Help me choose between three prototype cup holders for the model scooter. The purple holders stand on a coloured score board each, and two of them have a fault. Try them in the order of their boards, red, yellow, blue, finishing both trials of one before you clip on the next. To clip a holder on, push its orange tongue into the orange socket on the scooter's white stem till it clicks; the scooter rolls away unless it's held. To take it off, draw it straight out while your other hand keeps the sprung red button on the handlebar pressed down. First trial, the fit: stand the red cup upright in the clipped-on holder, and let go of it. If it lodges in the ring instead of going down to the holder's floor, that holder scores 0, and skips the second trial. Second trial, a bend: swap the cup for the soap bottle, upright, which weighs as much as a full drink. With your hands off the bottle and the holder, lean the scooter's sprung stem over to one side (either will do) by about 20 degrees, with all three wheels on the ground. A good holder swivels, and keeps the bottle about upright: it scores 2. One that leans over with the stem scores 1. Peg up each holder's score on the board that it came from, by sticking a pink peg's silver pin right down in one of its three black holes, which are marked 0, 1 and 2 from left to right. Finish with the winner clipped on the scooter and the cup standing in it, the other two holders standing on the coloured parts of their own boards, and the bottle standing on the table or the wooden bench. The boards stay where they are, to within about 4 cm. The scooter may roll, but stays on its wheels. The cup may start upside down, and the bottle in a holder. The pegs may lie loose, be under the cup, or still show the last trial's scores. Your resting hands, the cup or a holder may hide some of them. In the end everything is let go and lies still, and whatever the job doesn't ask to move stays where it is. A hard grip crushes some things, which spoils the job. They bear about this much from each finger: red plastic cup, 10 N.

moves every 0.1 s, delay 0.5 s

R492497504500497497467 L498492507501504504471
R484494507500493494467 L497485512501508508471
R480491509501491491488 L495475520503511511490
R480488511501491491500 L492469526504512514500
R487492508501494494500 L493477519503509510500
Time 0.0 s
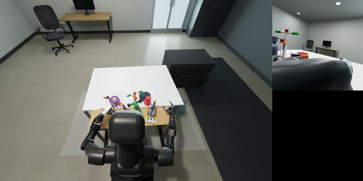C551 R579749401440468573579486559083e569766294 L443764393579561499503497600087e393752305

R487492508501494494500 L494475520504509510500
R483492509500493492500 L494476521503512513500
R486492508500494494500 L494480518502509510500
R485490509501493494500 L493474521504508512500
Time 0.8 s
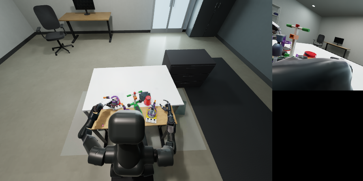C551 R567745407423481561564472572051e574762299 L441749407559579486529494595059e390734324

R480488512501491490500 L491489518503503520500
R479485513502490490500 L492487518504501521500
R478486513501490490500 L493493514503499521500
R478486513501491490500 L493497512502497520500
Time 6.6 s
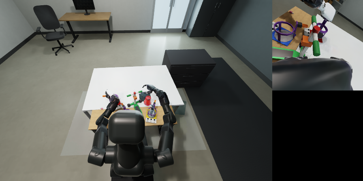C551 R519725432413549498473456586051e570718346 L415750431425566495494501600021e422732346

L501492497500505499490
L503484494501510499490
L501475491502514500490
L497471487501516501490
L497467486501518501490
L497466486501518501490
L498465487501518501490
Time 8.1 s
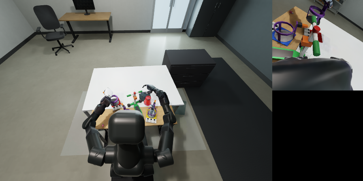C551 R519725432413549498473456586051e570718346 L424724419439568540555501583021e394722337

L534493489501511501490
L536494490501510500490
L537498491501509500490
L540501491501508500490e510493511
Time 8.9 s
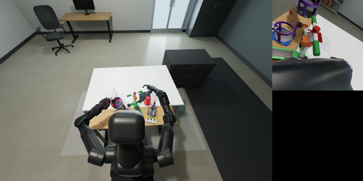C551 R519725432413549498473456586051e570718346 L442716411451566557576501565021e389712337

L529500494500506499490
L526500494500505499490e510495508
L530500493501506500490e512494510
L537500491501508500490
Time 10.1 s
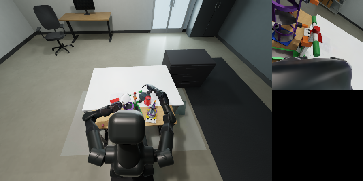C551 R518725432413549497473457586051e569718346 L475719401466566567589500545021e403711347

R492506499e499500500 L524514498499503499490
R493505499 L519517502
R492504500 L519524507501498499490
R489505499 L520530507
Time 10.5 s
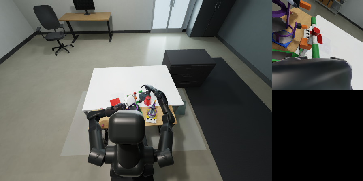C551 R514726432413549497472456586051e567719346 L485723399468565569591501541021e410713350

R491505499 L518524501
R496503500500500500460 L513519502
R500502500500500500460 L511515504
R501501501500500500476 L509516505499498499490
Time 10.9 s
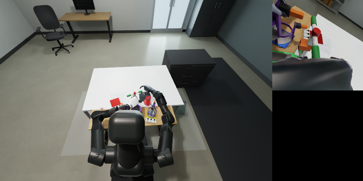C551 R511728432413549497472456586051e567720347 L494729400469565570592500540021e417717351

R501500501500500500488 L509514503
R501500501500500500488 L508511503
R501501500500500500488 L506508502
L505507502
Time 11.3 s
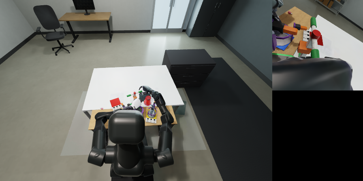C551 R508730431413550496471457586017e565721347 L500738401469565569592501540020e423722350

L505507502
L505507503501499499490
L505506502
L504504501
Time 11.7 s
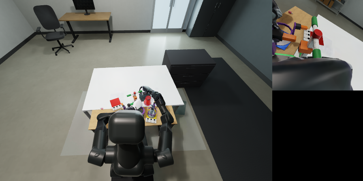C551 R509730431413550496471457586017e565721347 L502742401468566568591502541020e425725350

L502502501
hold
hold
hold
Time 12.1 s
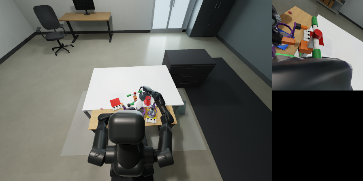C551 R509730431413550496471457586017e565721347 L503745402468566568591501542020e427726349

hold
hold
hold
hold
hold
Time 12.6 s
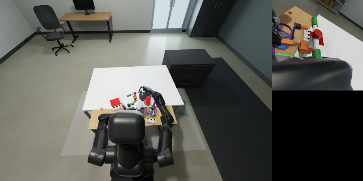C551 R509730431413550496471457585017e565721347 L503745402468566568591501542020e427727349

L500499505499499500490
L500498509498499500490
L500496508
L499496507
L498498506
L496499507499500500490
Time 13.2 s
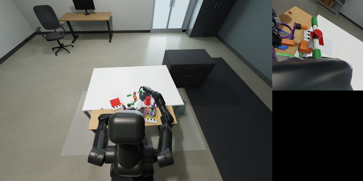C551 R509730431413550496471457585017e565721347 L503745403468566568591501542020e428727349

L495499507
L495499508
L495499506
L496498504
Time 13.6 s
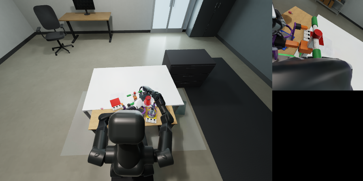C551 R509730431413550496471457585017e565721347 L504745406468567567590501543020e428725350

L497499503
L497499503
L497499503
L497499503
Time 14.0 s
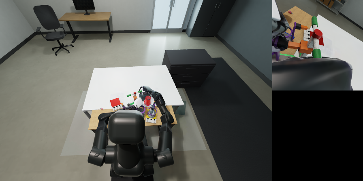C551 R509730431413550496472457586017e565721347 L503745407469568567591501542020e428725350

L497499502
L497499502
L497499502
L498499501
L501498499
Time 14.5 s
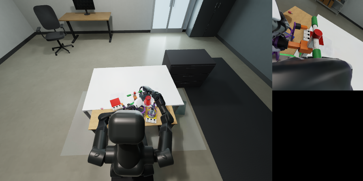C551 R509730431413550496472457586017e565721347 L503745407469568567591501541020e428725350

L501498499
hold
L498499505
L495499511499501500490
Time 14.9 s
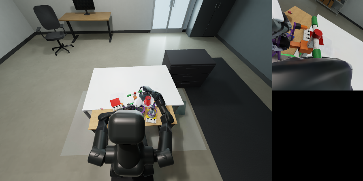C551 R509730431413550496472457586017e565721347 L502745408468568566591502542020e427724350

L493498513
L493498512
L496499507
L497499507
L496499508
L496498507
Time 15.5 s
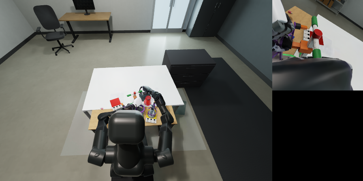C551 R509730431413550496472457586017e565721347 L501745411469569566591502541020e427724351

L496498507
L495499508
L496499507
L497499504
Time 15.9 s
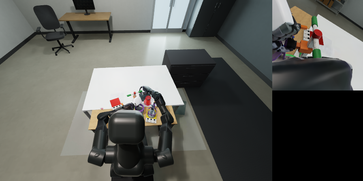C551 R509730431413550497472457586017e565721347 L500745413469569566591502540020e426723351

L499498502
L500499500
L501499497
L501499498
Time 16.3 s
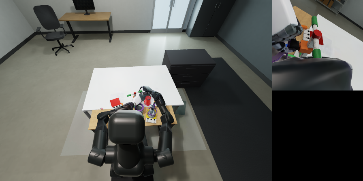C551 R509730431413550497472457586017e565721347 L499745415469569566591502541020e426722351

L501499499
L502499499
L501499499
L501499499
L501499499
L502499499
L501499499
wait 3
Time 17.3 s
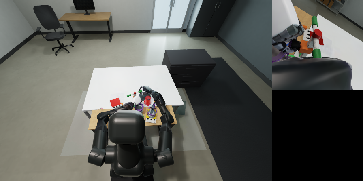C551 R509730431413550496471457585017e565721347 L499745415469569566591502541020e426722351

hold
R500499500500500500540 L501499500500500500540
R500499500500500500540 L501499500500500500540
R500500500500500500530 L501500500500500500528
R500500500500500501512 L498507499499500501508
R501500500500500500506 L498507499
L499506499
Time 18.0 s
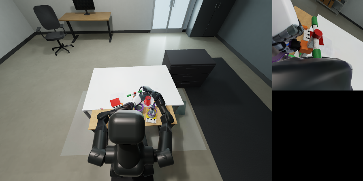C551 R509730431413550496471457585023e565721347 L499745414469568566591502542025e426722351

L499504500
L500503500
L505492491
L512481483
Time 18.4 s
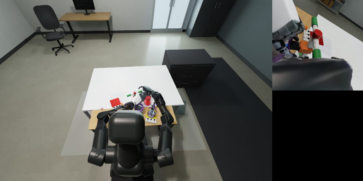C551 R509730431413550496472456585052e565721347 L500743415469568567591500541052e426722351

R508495502 L502477480496499495500
R516490503 L489477482493498489500
R522489504499501499500 L472483488491496487500
R524488505 L460489493490494486500
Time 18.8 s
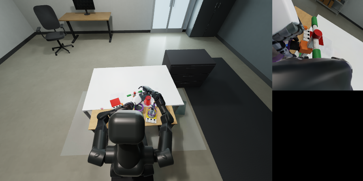C551 R509730431413550496472456585053e565720347 L499744414467568566591502542052e426722351

R517491503500501499500 L469495497493494491500
R514499502498503497527 L470495496492495491500
R512505500496503496527 L469494492490496488500
R509505499497502497513 L473494496494496491500
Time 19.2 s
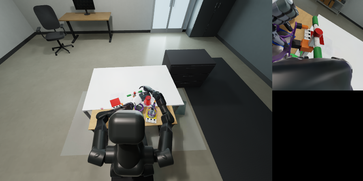C551 R514728432414550496471457586053e567719347 L496735406477579557590495544052e421721350

R508507499497502496500 L469495497493494491500
R508510498496503494500 L468494492490495488500
R506508499497502495500 L473494495493496491500
R506508498497502496500 L468495498493494491500
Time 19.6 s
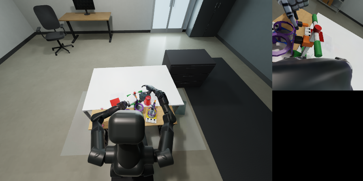C551 R519728432414552497473461588076e570717346 L486734404484587546586490549052e411722347

R509511498496503495500 L468495493490495487500
R507508499497502496500 L474496496493496490500
R507508499497502496500 L469497497494495491500
R509511498496502495500 L467497493491495488500
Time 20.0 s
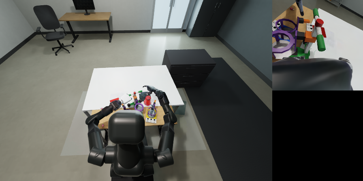C551 R521730432417556497474466590078e571716346 L474732403492593535581486557052e402723342

R507509499496502496500 L472499496493495491500
R508508499496502496500 L469500497493494491500
R509510499496503494500 L468501493490495488500
R507507499497502496500 L473502496493496492500
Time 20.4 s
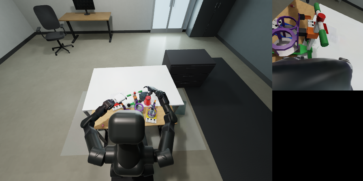C551 R524733431420560497475471592078e572716346 L465731400505597523576481562052e394723336

R507507499497502496500 L469502498493495491500
R508510499496503495500 L468502493491496487500
R507508499497502496500 L474503496493495492500
R506507499497502496500 L470505496492494492500
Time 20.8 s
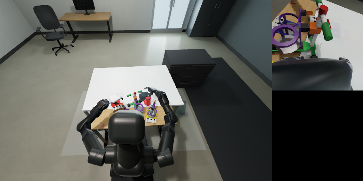C551 R527738431424565496477478595078e572716346 L453731397519598510569480570052e387724329

R509509499496503495500 L468504493490495488500
R507507499497503496500 L473505496493496491500
R508508499497503496500 L470506496492495492500
R509510499496503495500 L468505492490495488500
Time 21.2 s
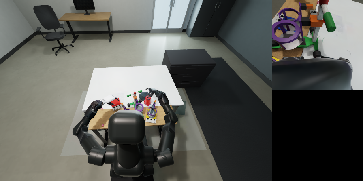C551 R529741430427568495478483596078e572715346 L443732396530596502563479575052e382725324

R506508499497502496500 L474504495493496492500
R506506499497502496500 L472507495493495493500
R506507499496502496500 L475505494492496491500
R506508499496502496500e493503502 L475505495492496491500
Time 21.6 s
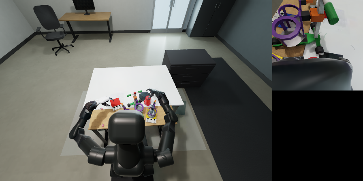C551 R531744430430571495481488597078e572715346 L435733394543590492557479580052e377725318

R504504500498501497500e494504501 L483503497495497495500
R498504499498501500500 L487501497497498496500
R498506498 L487501496497499496500
R501505499498501498500 L486502497496498496500
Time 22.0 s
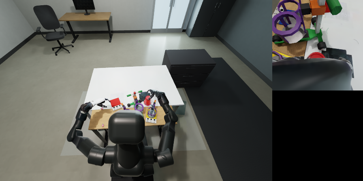C551 R534747429434575494483493598078e572715346 L425734392555582485549482585052e375725314

R502505499 L488502498497498496500
R501504499 L490500498498499497500
R501504499498501499500 L491501498498499497500
R501504499 L492500498498499497500e502504499
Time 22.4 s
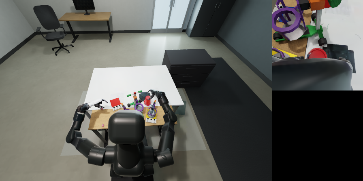C551 R536747429436577493484495599078e571715347 L419736391561577482546484587052e374725312

R501505499498501498500 L492500498497499497500
R501504499 L494499499498499497500
R500503499e495505500 L498500500
R499501499e495505500
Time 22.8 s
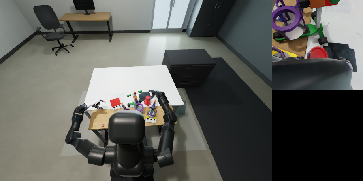C551 R537749429437578493485497599078e570715347 L415736390565573480543486589052e373726311

R495501498
R496502498
R499503499
R499501499
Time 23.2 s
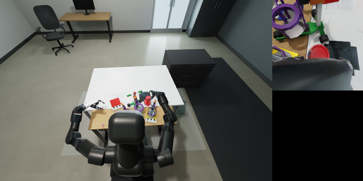C551 R538750429440579493487499599078e570715347 L412737390567571479542488590052e373726310

hold
hold
hold
hold
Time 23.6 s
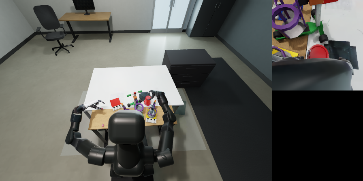C551 R537749429439579493487499599078e569715347 L412737390567571478542488590052e374726311

hold
R499509498
R498515496
R498515496
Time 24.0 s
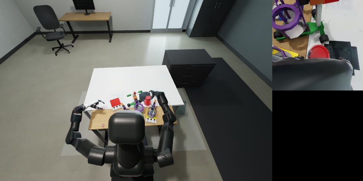C551 R537750429439579492486499599078e569716347 L412737390567571478542488590052e374726311

R498513498
R498511500
R497511500
R498507501
R498506501
R499506501e493509499
